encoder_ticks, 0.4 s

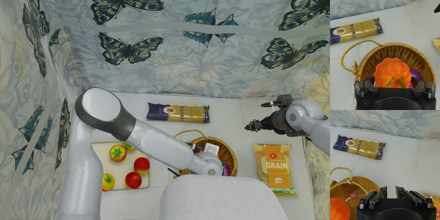R joints 70 28 -125 103 124 -40 6, 484 -282 217, 24 29 -93, 29 -93 -21, 22. L joints -33 -87 87 -108 -152 -10 -66, 362 -130 174, 41 -15 -90, -27 -96 4, 80. Camera 18 34 1287, 44 1 -90, 5 -100 2
2848,2364,627,3221,3457,1592,2112,22,1673,1054,3043,814,324,1931,1300,80

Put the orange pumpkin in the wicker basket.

2848,2364,627,3221,3457,1592,2112,22,1830,1042,3050,982,448,2005,1336,39
